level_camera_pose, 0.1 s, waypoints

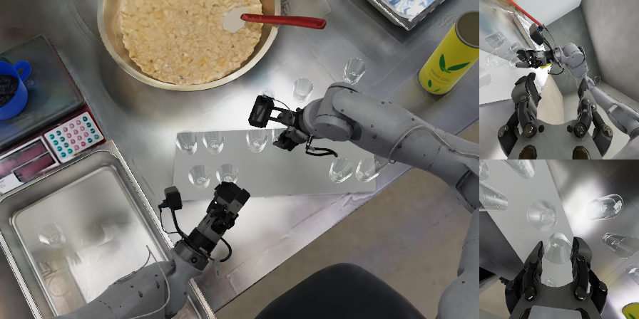R 100 1117 427, -40 90 15, 34 0 94, 54. L 0 977 249, 60 -18 78, 21 -91 -37, 76. Camera 1194, 0 95 31, 100 0 0
R525779357460590515534500594054 L500744312560482578521409463076

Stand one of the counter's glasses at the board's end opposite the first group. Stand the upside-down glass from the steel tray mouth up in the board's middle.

R525782356460590515534500594013 L500744312559483579521409464076
